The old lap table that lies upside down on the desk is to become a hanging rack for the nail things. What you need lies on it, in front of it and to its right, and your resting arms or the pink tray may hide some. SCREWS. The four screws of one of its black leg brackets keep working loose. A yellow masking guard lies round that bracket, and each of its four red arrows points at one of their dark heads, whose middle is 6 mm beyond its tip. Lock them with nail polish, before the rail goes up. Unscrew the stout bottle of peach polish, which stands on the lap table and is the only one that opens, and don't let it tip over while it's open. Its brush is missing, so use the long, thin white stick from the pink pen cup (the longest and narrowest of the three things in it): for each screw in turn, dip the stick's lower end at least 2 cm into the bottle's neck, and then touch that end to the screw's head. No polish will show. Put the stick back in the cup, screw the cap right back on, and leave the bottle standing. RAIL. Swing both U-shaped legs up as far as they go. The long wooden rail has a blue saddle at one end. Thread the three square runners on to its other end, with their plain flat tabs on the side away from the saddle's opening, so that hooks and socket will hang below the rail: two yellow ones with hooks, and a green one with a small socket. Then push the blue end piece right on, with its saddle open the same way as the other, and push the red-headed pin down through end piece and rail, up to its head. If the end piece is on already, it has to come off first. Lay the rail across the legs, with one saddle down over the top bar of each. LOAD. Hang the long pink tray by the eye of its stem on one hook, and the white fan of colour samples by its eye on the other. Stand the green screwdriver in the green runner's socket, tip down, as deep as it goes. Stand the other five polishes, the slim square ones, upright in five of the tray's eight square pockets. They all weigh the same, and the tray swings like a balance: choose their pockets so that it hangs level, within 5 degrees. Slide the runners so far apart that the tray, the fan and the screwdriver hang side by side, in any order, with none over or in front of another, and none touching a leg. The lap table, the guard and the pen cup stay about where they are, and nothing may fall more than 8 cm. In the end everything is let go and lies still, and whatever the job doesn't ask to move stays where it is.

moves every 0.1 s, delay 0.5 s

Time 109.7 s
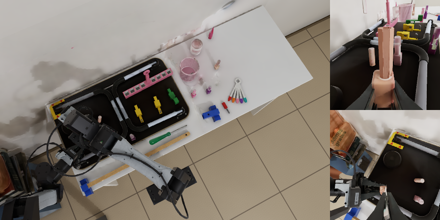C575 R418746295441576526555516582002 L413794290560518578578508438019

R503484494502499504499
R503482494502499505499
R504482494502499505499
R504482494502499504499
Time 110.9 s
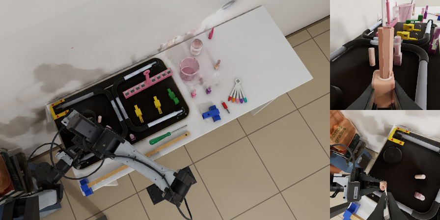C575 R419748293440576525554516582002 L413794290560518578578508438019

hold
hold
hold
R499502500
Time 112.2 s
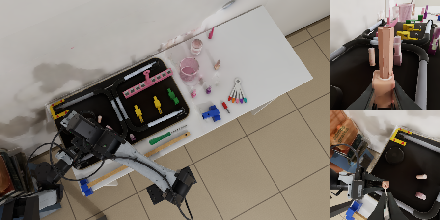C575 R419747292440577524554516583002 L413794290560518578578508438019

R499503501
R500503501
R500503501
R500503502
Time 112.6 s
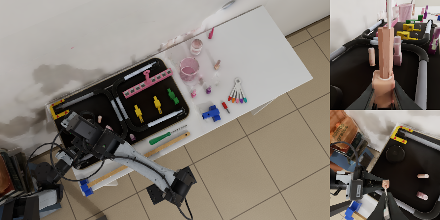C575 R419750292440577523553516583002 L413794290560518578578508438019

R500502502
hold
hold
hold
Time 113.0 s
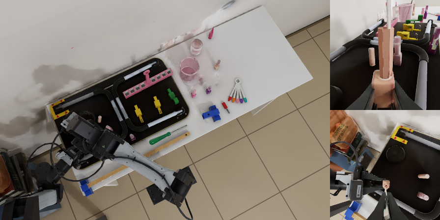C575 R418750292440577523553516583002 L413794290560518578578508438019

hold
hold
hold
R500505499
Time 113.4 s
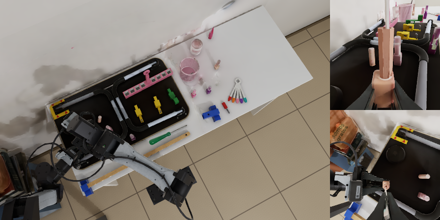C575 R418750292440576524554517583002 L413794290560518578578508438019

R499508499
R499510499
R497508499
R497507499
R497506499
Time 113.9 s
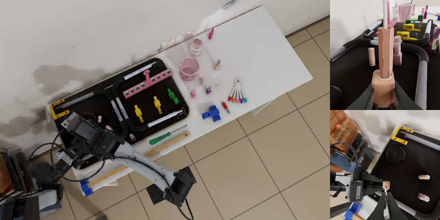C575 R418751292440576524554517583002 L413794290560518578578508438019

R498504499
R499502500499500498499
R499500500498499496499
R500499500496499493499
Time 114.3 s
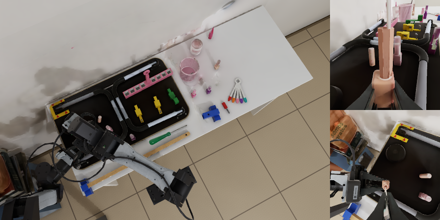C575 R418755291440577523554517583002 L413794290560518578578508438019

R500501499494498490499
R501505499495499492499
R504508498497499495499
R505508498498499496499
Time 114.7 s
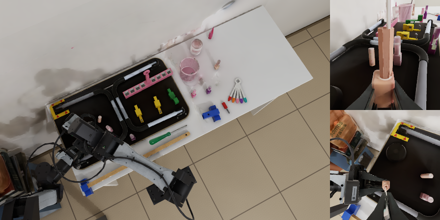C575 R418755291441577523554517583002 L413794290560518578578508438019

R504507498499499497499
R504506498499499497499
R504506498498499497499
R504505498499499497499
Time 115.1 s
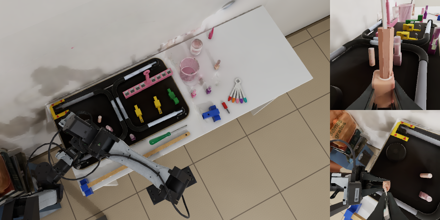C575 R417754292443580522554516582002 L413794290560518578578508438019

R504506498499499497499
R504505498499499497499
R504505498499499497499
R504505498498499497499
R503505498
R502504498
R501503498
R500503499
